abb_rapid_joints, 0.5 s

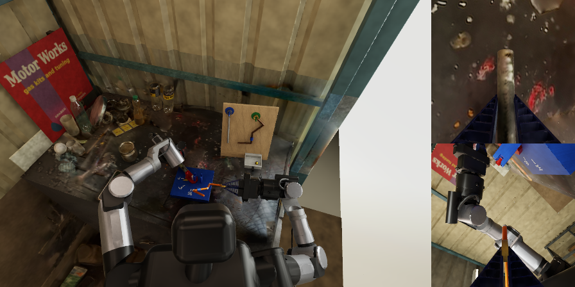R joints -18 -43 -8 -103 -129 73 -21, 358 -109 162, 21 98 -2, -71 13 -69, 7. L joints -103 42 -90 -63 71 64 -9, 635 158 47, 61 19 -77, 58 -77 27, 22. Camera -115 -40 1040, 63 -4 -78, -6 -100 0
T_ROB_R: MoveAbsJ [-17.9,-42.9,-8.0,-103.3,-129.0,72.7,-21.4], vmax, fine, tool0;
T_ROB_R: g_MoveTo 7.5;
T_ROB_L: MoveAbsJ [-103.2,41.6,-90.4,-63.1,70.6,63.7,-8.6], vmax, fine, tool0;
T_ROB_L: g_MoveTo 22.1;

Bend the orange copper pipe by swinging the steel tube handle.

T_ROB_R: MoveAbsJ [-15.4,-46.1,-5.2,-104.9,-132.5,67.8,-0.4], vmax, fine, tool0;
T_ROB_R: g_MoveTo 0.0;
T_ROB_L: MoveAbsJ [-102.1,38.1,-89.2,-56.8,72.2,58.0,3.2], vmax, fine, tool0;
T_ROB_L: g_MoveTo 0.0;
